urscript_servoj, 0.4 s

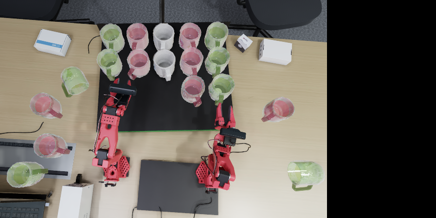R joints 10 -39 87 -48 84, 228 -228 135, 98 -18 -1, -18 -97 -14, 36. L joints 7 -16 10 38 92, 290 162 182, 84 -9 -53, -12 -99 -1, 35. Camera 2 0 919, 25 1 -97, 6 -100 0
servoj([0.1829, -0.6766, 1.5219, -0.8395, 1.4700]) # right
rq_move(176) # right
servoj([0.1178, -0.2764, 0.1760, 0.6554, 1.5997]) # left
rq_move(178) # left

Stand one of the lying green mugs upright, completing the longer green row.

servoj([0.3435, -0.6453, 1.4551, -0.8073, 1.1992]) # right
servoj([0.1114, -0.2803, 0.1765, 0.6531, 1.5937]) # left
rq_move(176) # left
